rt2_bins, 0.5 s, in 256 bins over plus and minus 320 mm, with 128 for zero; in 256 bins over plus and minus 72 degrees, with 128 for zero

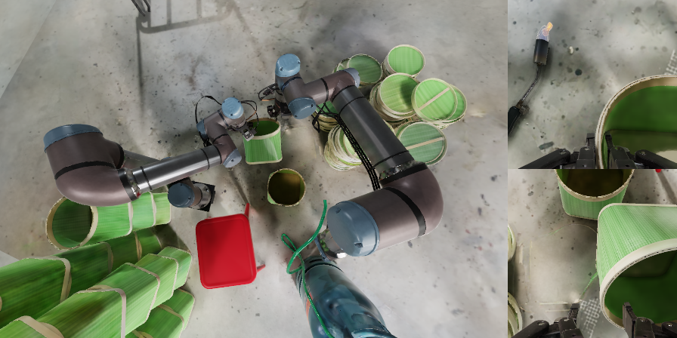R 468 16 371, -6 -2 -100, -26 97 0, 49. L 407 220 281, 11 7 -99, 29 -96 -3, 12. Camera 82 1 1137, 14 13 -98, 20 -98 -10

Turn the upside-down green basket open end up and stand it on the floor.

0 128 130 117 126 128 126 111 128 128 128 128 128 128 255
